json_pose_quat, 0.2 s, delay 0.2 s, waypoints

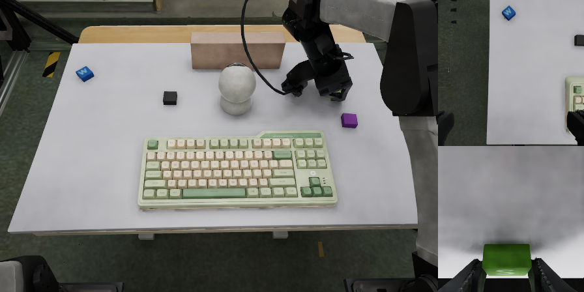R 442 -255 21, 0 -53 -85, 100 0 0, 29. L 275 336 306, 49 1 -87, 1 -100 -1, 81. Camera -47 36 550, 54 -2 -84, -2 -100 1
{"right": {"position": [0.442, -0.255, 0.021], "rotation": [0.196, 0.679, 0.679, -0.197], "gripper": 0.029}, "left": {"position": [0.275, 0.336, 0.306], "rotation": [0.006, -0.967, -0.005, -0.254], "gripper": 0.081}}

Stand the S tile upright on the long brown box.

{"right": {"position": [0.435, -0.247, 0.049], "rotation": [0.134, 0.729, 0.649, -0.171], "gripper": 0.019}, "left": {"position": [0.275, 0.336, 0.307]}}
